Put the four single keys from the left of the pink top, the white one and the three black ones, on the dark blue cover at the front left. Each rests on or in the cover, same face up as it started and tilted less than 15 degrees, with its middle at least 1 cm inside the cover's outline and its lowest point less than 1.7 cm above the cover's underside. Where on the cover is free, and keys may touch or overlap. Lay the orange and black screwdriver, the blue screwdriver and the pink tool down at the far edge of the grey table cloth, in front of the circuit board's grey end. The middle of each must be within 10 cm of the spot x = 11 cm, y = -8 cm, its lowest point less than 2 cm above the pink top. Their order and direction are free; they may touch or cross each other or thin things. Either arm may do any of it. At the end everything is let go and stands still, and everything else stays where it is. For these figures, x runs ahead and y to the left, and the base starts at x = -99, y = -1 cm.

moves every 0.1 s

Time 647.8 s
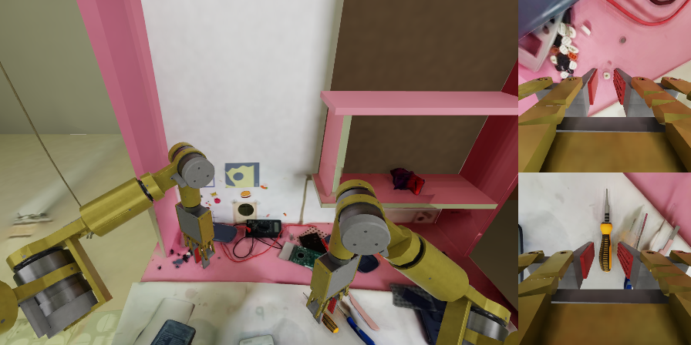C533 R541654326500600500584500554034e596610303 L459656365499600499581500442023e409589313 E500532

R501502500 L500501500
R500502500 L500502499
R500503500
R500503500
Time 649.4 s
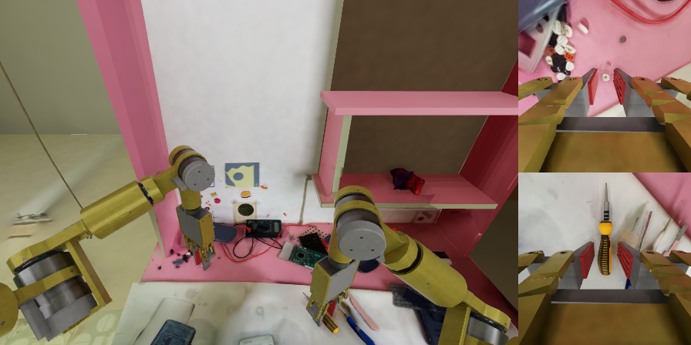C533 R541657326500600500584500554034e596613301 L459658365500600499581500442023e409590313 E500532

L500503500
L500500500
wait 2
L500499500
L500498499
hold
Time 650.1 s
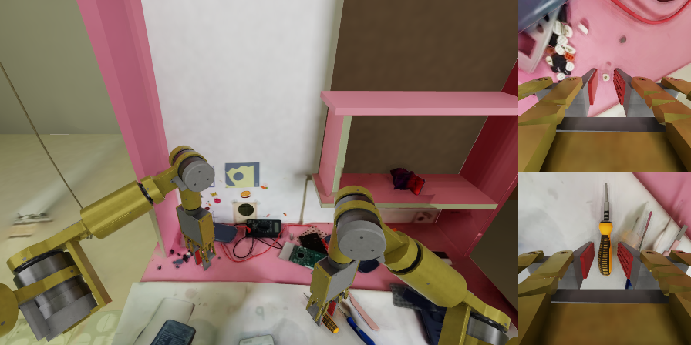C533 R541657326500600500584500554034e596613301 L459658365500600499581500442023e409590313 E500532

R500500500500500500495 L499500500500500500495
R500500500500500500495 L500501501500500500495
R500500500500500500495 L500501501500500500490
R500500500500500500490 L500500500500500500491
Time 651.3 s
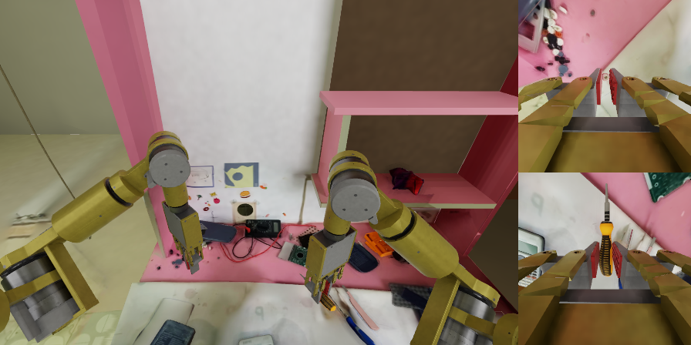C533 R538642333500600500584500554018e590601307 L456642348500600500568500427010e403592313 E500532

R490470517501500500505e496463515 L493472455500516500500
R490469516e498459516 L493471455500516500500
R496481511 L497483475500509499500
R500496503 L501497496
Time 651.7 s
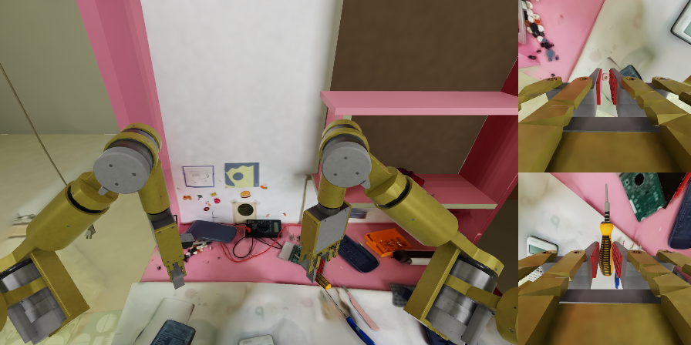C533 R535632338500600501584499554018e588589312 L453633334499600500554500416010e401593312 E500532

hold
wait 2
R499503503 L499502494500501500500
R497507505 L498505489500502500500
R497508505 L498506488500502500500
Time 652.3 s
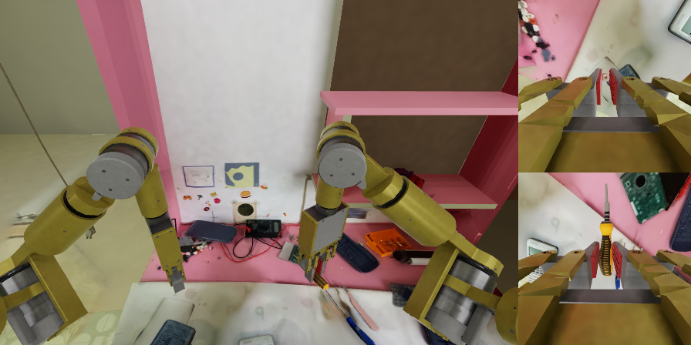C533 R534634339500600500584500554018e589589312 L454634331501600500553499415010e401595312 E500532

R497508505e507494503 L498506488500502500500
R497508506e507492504 L498506488500503500500
R499508506 L498507488500503500500
R498509505 L498508488500502500500
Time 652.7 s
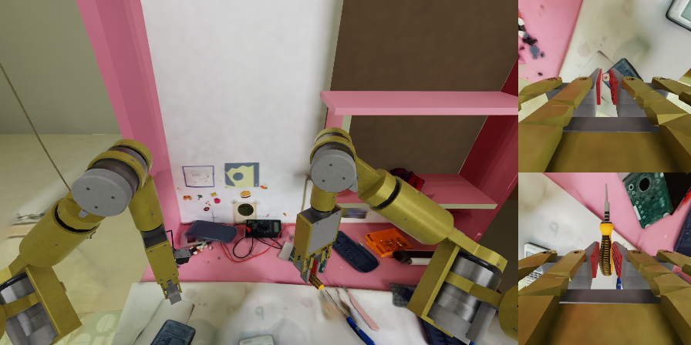C533 R532637341500600500584500554018e590588312 L453637326501600500550500413010e399599310 E500532

R497509504 L498508488500502500500
R498509504 L499508488500503501500e495505498
R498509504 L499508489500503501500e495505498
R498510504 L497508490500503500500
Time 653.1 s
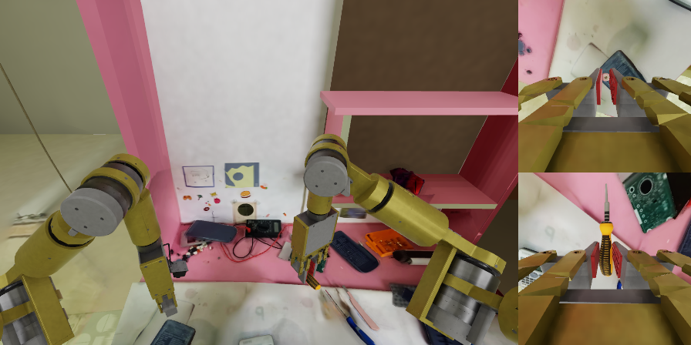C533 R531641343500600500584500554018e590589312 L451640321499600500546500411010e398601309 E500532

R498510504 L498509489
R498509503 L498509489500502500500
R498509503 L498509489500503500500
R498510504 L498509489500503500500
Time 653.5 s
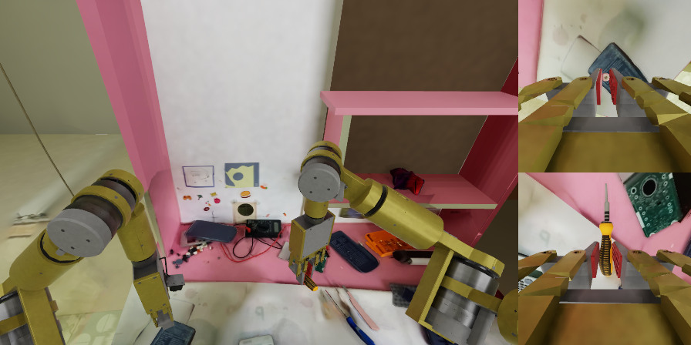C533 R530645345500600500584500554018e589590312 L451644316499600500543500410010e396605307 E500532

R498510503 L499509491
R499509502 L499509492500502500500
R499508502 L499509492500503500500
R499507502 L499508493e503512493
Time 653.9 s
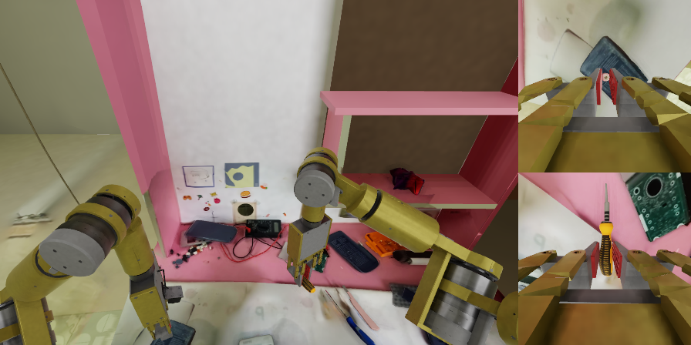C533 R530649346500600500584500554018e589591311 L450648313499600500540500408010e395608305 E500532

R499506501 L499507494500501500500e504512493
R499506501 L500506494499502500500
R499506501 L499505495
R500504501 L499504497
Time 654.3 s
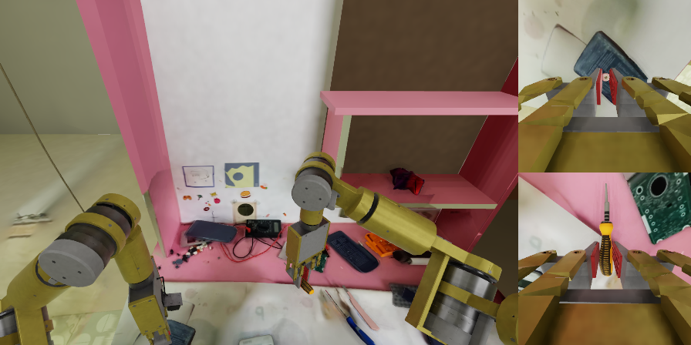C533 R529651347500600500584500554018e589592311 L450651311499600499538500408010e394609304 E500532

R500503501 L499504498501501500500e475475512
R500504501 L499504498501502500500e468464516
R501502500e497506499 L495502500501502501500e480473512
R500504500e497508499 L497504500e489486507
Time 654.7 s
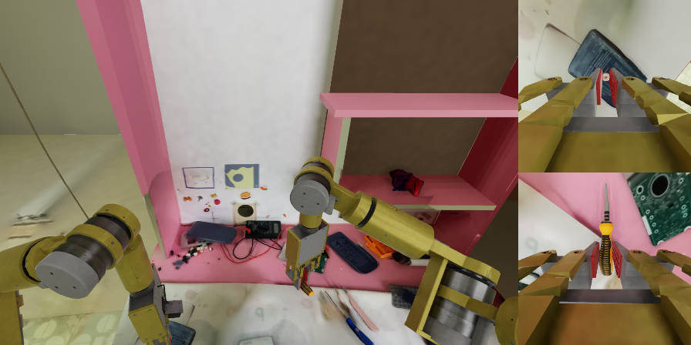C533 R529654347500600501584499554018e589594310 L450654310499600500536500407010e384599308 E500532

R499504500 L498504499500501500500e497499502
R499504500 L500504498500502499500
R500503500 L499504498
R501501500e500501500 L500501497e501502500
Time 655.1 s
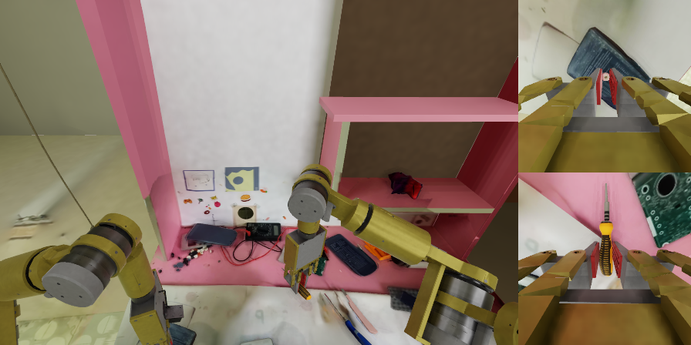C532 R527658351500600500584500554018e587596313 L448658313500600499534499406010e381602311 E500532

Re499500499 L500500497500501500500e502501499
R499503500 L500503500
R500502500 L500503499
R500502500 L500503499
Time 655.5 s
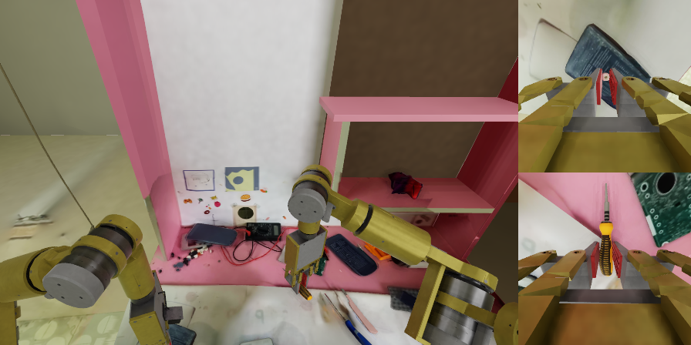C532 R528658351500600500584500554018e587597313 L448658313499600499533500406010e381603310 E500532

R500503500 L500503499
R500503500 L500503499
R500502501 L500503499
R500502500 L500502499
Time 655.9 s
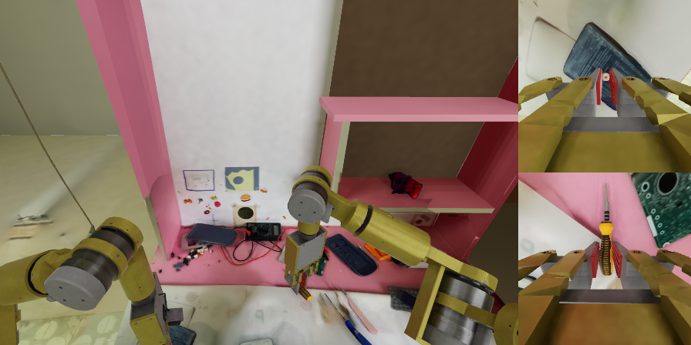C532 R527659351500600500584500554018e587597312 L448659313499600499533500406010e382604309 E500532

R500502500 L499502499
R500503500 L499503499
L500501497
hold
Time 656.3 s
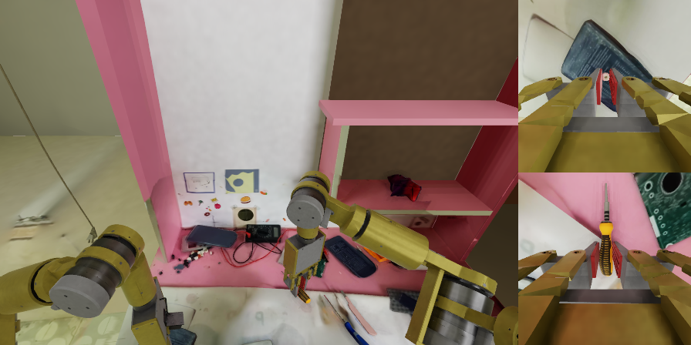C532 R529660352500600500585500553018e589597313 L449661315499600499532500405010e383606310 E500532

hold
hold
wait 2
R500500500500500500514 L500499500500500500515
R500499500500500500513 L500499500500500500515
